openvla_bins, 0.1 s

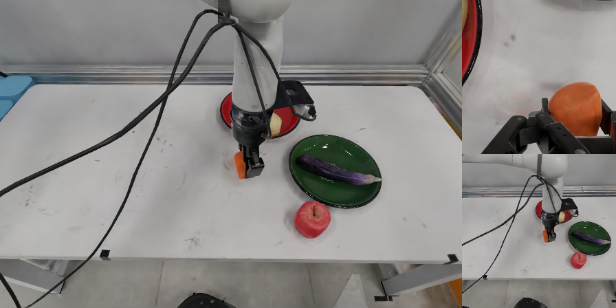R 38 27 580, 0 62 78, 21 77 -61, 50. Camera 526, 0 -62 -78

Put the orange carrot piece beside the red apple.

131 137 120 128 128 128 31
